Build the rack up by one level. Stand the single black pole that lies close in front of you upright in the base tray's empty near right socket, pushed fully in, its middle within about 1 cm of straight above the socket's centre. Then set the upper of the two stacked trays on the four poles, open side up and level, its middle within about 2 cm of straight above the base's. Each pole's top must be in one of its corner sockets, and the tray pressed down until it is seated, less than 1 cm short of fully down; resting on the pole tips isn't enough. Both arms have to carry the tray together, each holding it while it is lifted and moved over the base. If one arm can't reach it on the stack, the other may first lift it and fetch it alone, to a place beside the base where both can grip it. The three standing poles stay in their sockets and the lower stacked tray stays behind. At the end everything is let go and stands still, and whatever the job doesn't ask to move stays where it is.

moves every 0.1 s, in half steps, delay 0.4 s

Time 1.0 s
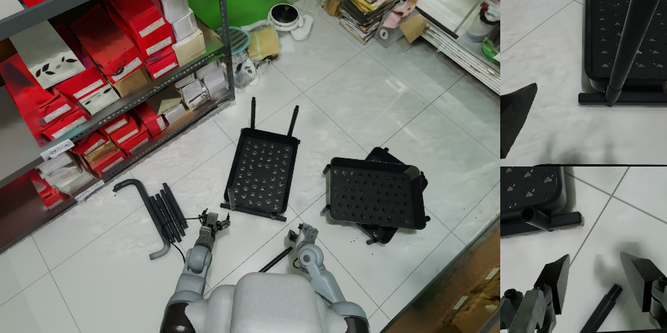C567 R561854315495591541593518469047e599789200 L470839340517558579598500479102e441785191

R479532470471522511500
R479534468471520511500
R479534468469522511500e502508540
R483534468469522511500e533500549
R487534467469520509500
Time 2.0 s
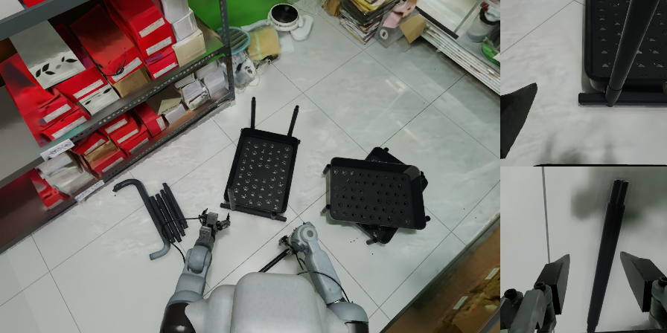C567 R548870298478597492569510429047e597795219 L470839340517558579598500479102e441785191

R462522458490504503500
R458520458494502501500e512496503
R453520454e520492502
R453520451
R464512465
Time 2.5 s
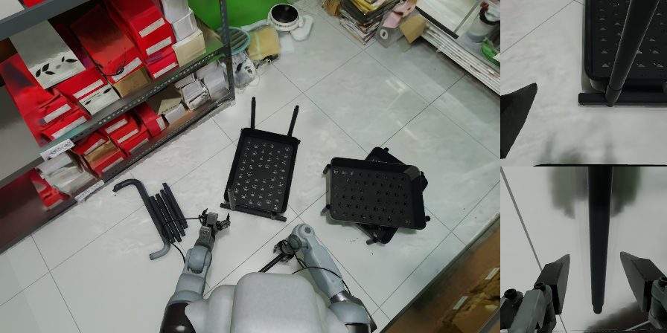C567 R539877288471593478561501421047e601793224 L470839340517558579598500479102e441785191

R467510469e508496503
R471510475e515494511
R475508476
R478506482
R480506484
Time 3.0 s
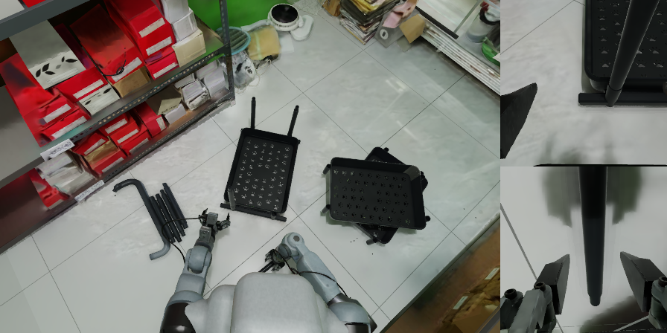C567 R530881280471593478560500420047e602793223 L470839340517558579598500479102e441785191

R482506484e513494513
R487504487e520492518
R495504492
R491504491
R489504489
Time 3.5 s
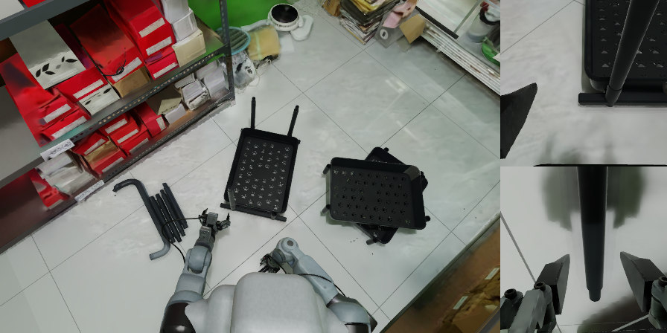C567 R524883274470593478560500420047e603793224 L470839340517558579598500479102e441785191

R491504491e511494513
R495502492e516494515
R504502502
hold
hold
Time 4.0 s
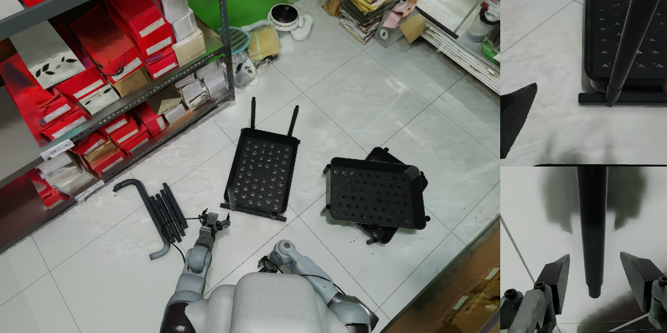C567 R521883272470593478560500420047e604792226 L470839340517558579598500479102e441785191

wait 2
R495520494
R491538491
R488546485
R488548483
R491534487498500502493
R497518490498500502493
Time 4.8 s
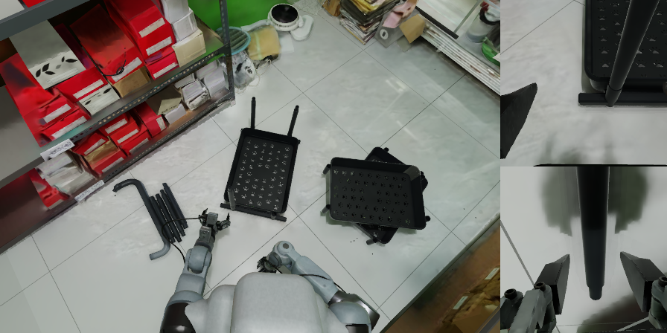C567 R521887272471593478560501420047e605792227 L470839340517558579598500479102e441785191

R499506494500500500460e505498506
R498502496500500500460e505498508
R500500498500500500470
R502500502500500500477
R502500500500500500477
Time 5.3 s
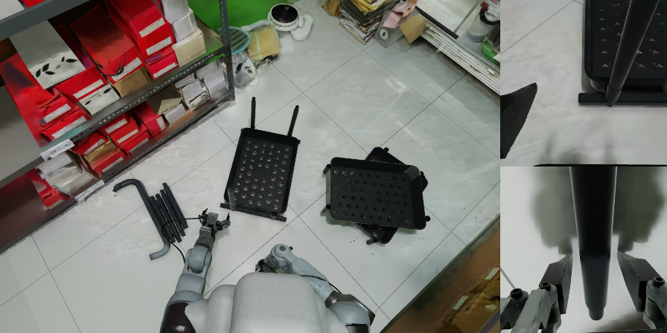C567 R519894270470593478560501420030e602793227 L470839340517558579598500479102e441785191

R500500500500500500477
R500484500514490497490
R500466502525482493490
R494454497530480495490
R490452497530480497490
R495454509530478495490
R498454520530478495490
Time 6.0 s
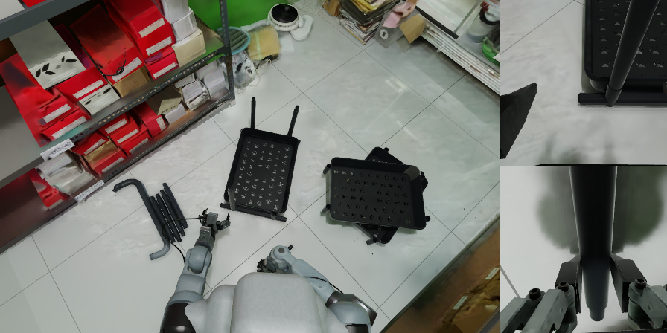C567 R520891271474596485565505424024e605792227 L470839340517558579598500479102e441785191

R506456540532480495490
R511458553532480495490
R512460561532480495490
R512460561530478495490
R512460559529478493490
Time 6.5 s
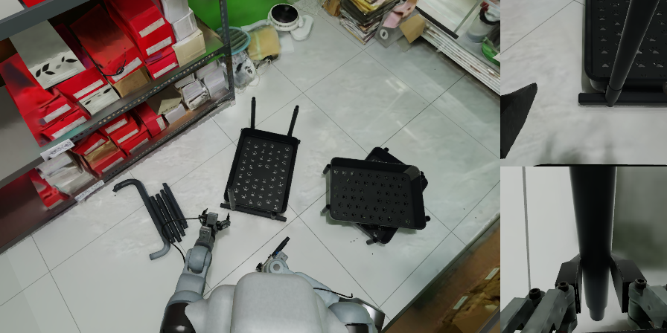C567 R521881275481598508578520441024e612788226 L470839340517558579598500479102e441785191

R512460561531478493490e521488504
R512462557532478495490e520486502
R514464555530480495490
R516464557529480493490
R514460561531480493490
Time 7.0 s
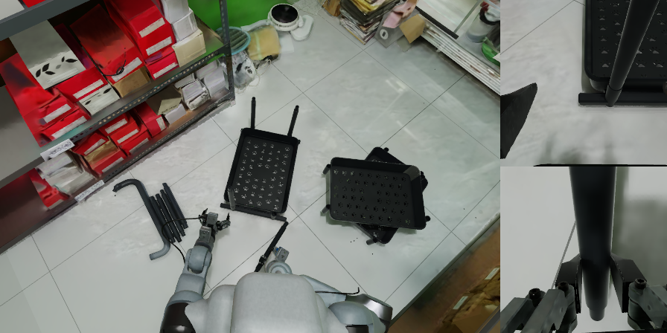C567 R525871292483593532589528464024e618785230 L470839340517558579598500479102e441785191

R516462557529478493490
R514462557529478493490
R516462561531480493490
R516464559529480493490e522480502
R518466558529480493490e522478502
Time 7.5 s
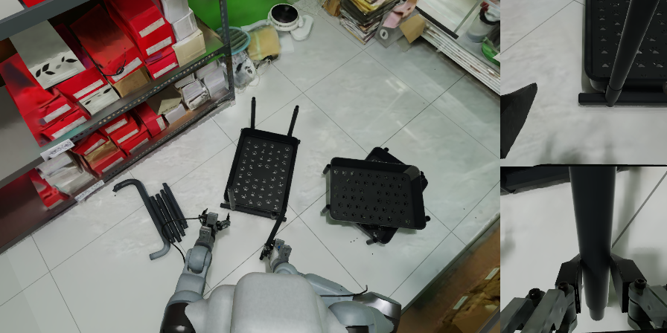C567 R530862306481583553595529489024e625780232 L470839340517558579598500479102e441785191

R522466560529482493490
R522466560531482493490
R520466560531480491490
R520468560531480491490
R520470558529482493490
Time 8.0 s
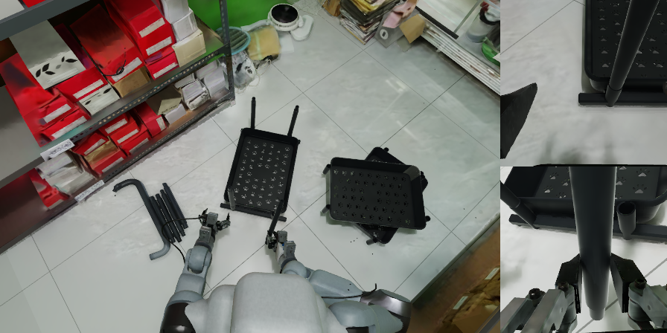C567 R533853321474566570596523514024e631774234 L470839340517558579598500479102e441785191

R516484537518490494490
R513490531514490495490
R507486531516488496490
R516488535518490494490e502498500
R510494523512494497490e498502498
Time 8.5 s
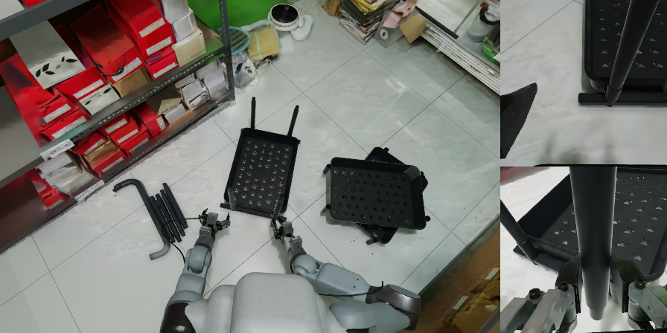C567 R538845335466550580594511533024e635769237 L470839340517558579598500479102e441785191

R506506518508498499490
R497510514506496499490
R497512512506496497490
R499510514506496497490
R497512512506496499490
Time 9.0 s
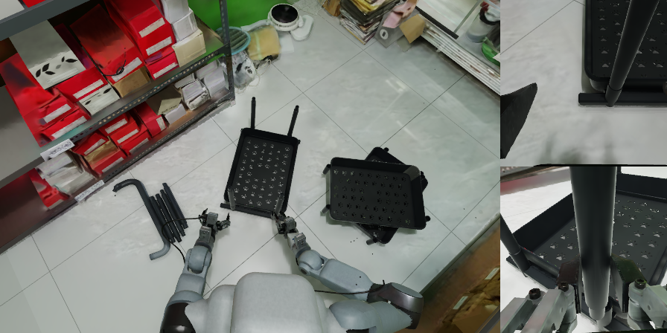C567 R539843341461541582591505541024e636768238 L470839340517558579598500479102e441785191

R499510512506496499490
R499510508
R499504506
R498500502
hold
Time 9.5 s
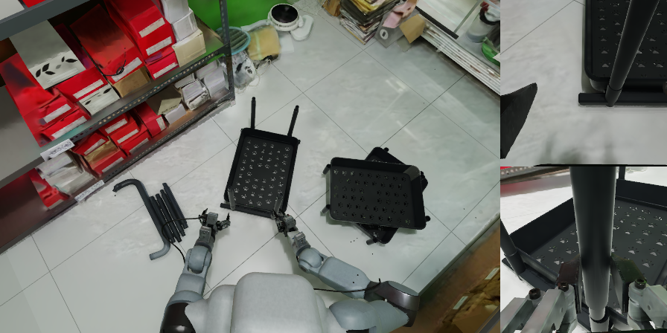C567 R538846344458538582589502545024e634770240 L470839340517558579598500479102e441785191

hold
R498506502504500500490
R497512506506500501490
R498518502
R502518498
R500516498
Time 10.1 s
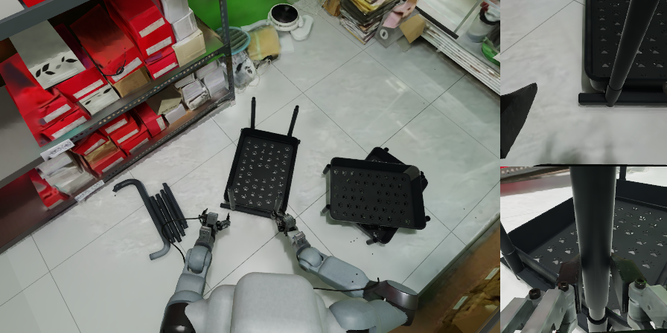C567 R538846345458537583589501545024e633771240 L470839340517558579598500479102e441785191

R500516498
R498520498
R498522498
R498524498
R500524498
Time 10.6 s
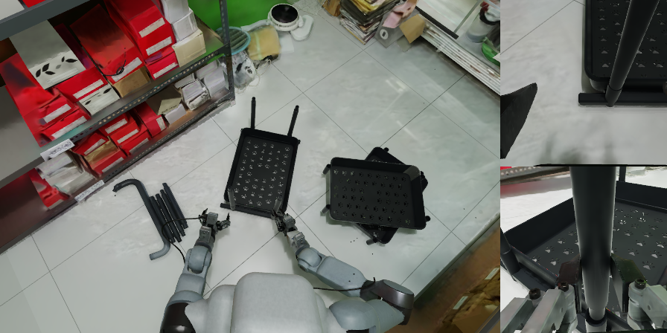C567 R538850345458535584589500545024e631773240 L470839340517558579598500479102e441785191

R500524498
R498522498
R500520498
R500518498
R500516498
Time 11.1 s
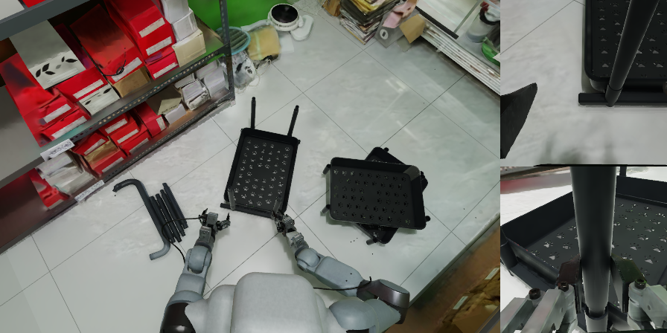C567 R538855346457535584589500545024e629775241 L470839340517558579598500479102e441785191

R498516498
R498512498
R500506498
hold
hold
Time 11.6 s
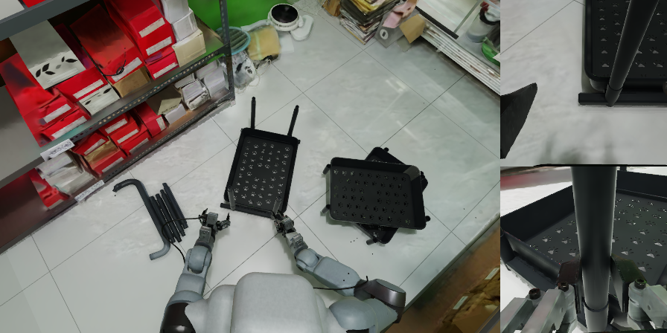C567 R538859346458535584589500545024e627777241 L470839340517558579598500479102e441785191

hold
R498502498500500500522
R500502498500500500523
R500500498500500500520
R500500500500500500507
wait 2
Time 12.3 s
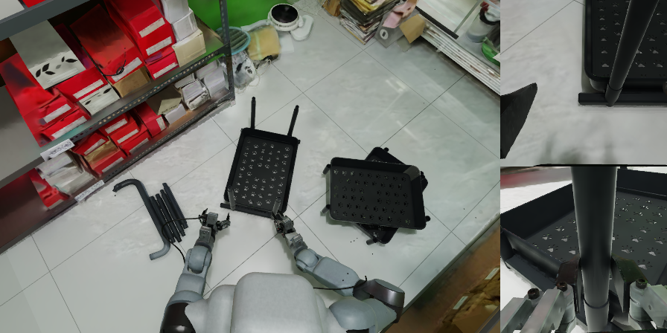C567 R538859345457535584589500545039e627777241 L470839340517558579598500479102e441785191

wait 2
R515492474
R529486451498502500500
R529488449
R527480467498510504500
R543474484497520506500
R555472505493530509500
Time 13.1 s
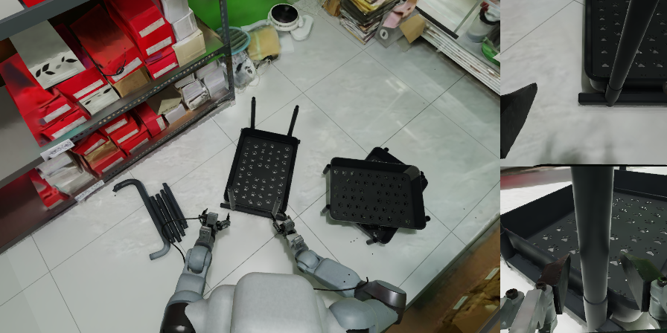C567 R542859341459535584590500544046e629775239 L470839340517558579598500479102e441785191

R559468524493536511500
R555468531493536513500
R557472530491536513500
R561472530491538511500e494508481
R561470528493538511500e490510481
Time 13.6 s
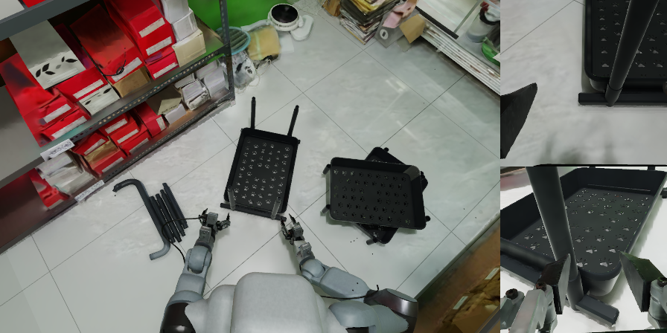C567 R554853339474538589597507525046e633772233 L470839340517558579598500479102e441785191

R564478514493534511500
R567482505493530509500
R556488500495524507500
R554490497497522506500
R565494489497524508500
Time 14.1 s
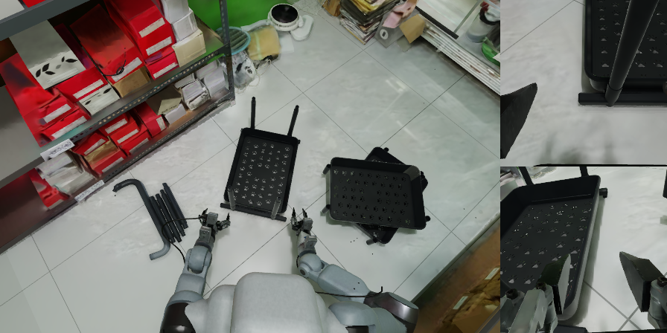C567 R570848345500543590598517492046e633772229 L470839340517558579598500479102e441785191

R573492487495526507500
R571492487495526507500e506492475
R567490489497524508500e504494476
R571494487495524509500
R573492489495526507500
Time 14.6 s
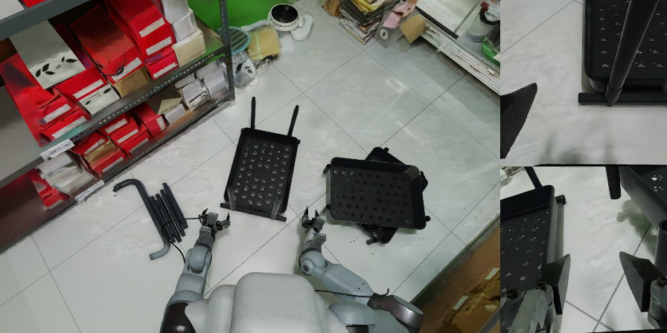C567 R587847343518548586593521469046e634771226 L470839340517558579598500479102e441785191

R571490491497526506500
R569492489497524506500
R571492487495526507500
R573492489495526507500e503496486
R569490491497524506500e500498484
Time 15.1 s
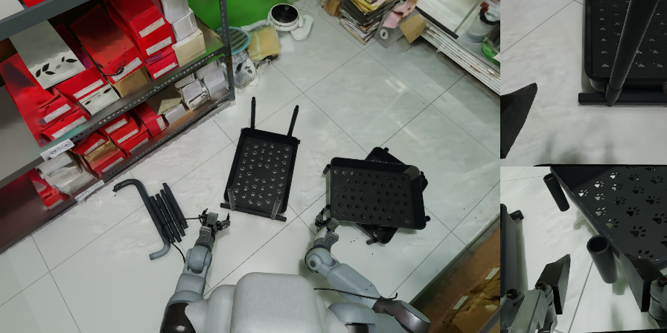C567 R603846340531553579583525450046e636768223 L470839340517558579598500479102e441785191

R571494487495526507500
R573494487495526509500
R573492491495526507500
R575492488494526505500
R573492491495526507500
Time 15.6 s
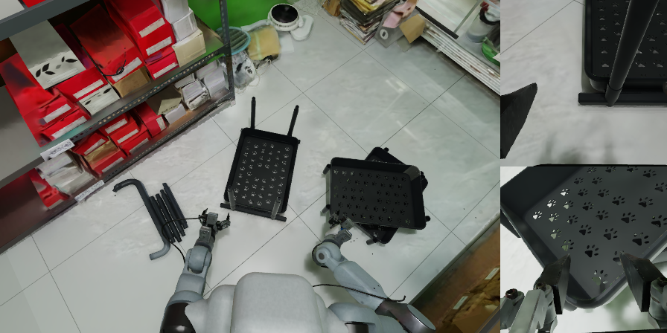C567 R622845337546560566566527430046e638766220 L470839340517558579598500479102e441785191

R576490492497524506500e499500494
R576490492497526506500e497504494
R577496484495528507500
R573496487495526507500
R575492490494524505500
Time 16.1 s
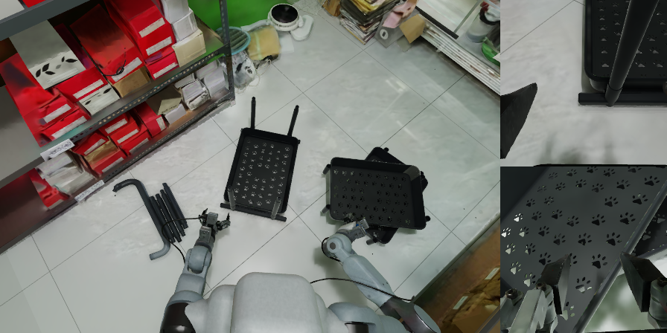C567 R640843334555566551547527416046e639764221 L470839340517558579598500479102e441785191

R577492490494526505500
R577492490495526507500
R575498490495526507500
R575502488494526505500
R565506489497524506500
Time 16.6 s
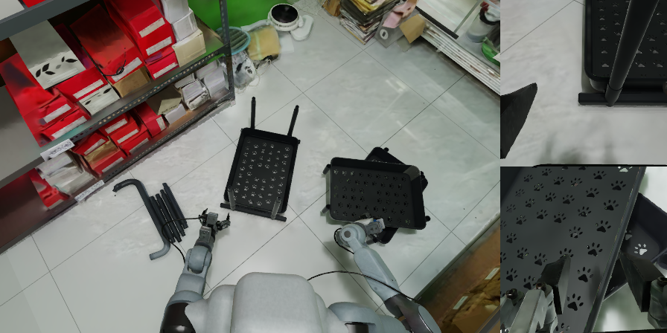C567 R658843330560572534524524406046e639764222 L470839340517558579598500479102e441785191

R542506494498516504500
R532508495498512502500
R528512495496512504500
R530510495496512504500
R526506497498512502500
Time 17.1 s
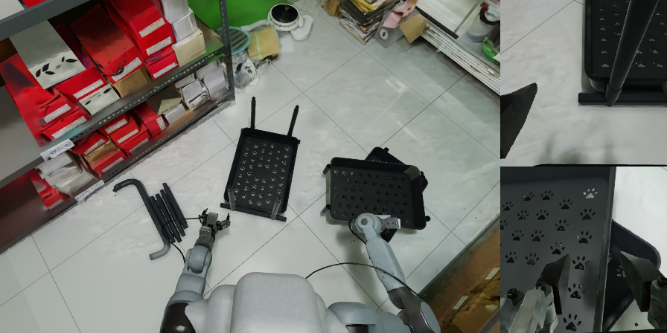C567 R674843327562576519504521402046e639765226 L470839340517558579598500479102e441785191

R518508496498508502500
R516506498498506502500
R516504498498506502500
R514504501500508502500
R514506499500506502500
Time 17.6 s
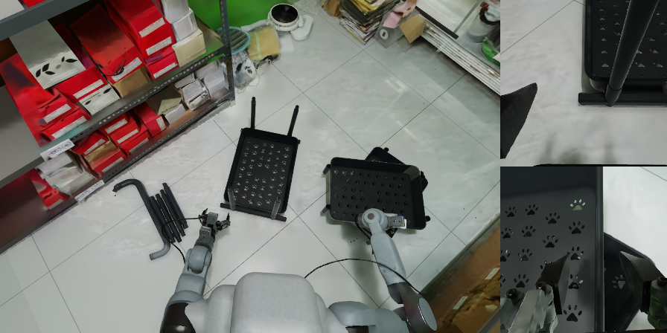C567 R679846326561578512495519402046e638766230 L470839340517558579598500479102e441785191

R510504499500504502500e505492510
R506500499e507490507
R504496502
hold
hold
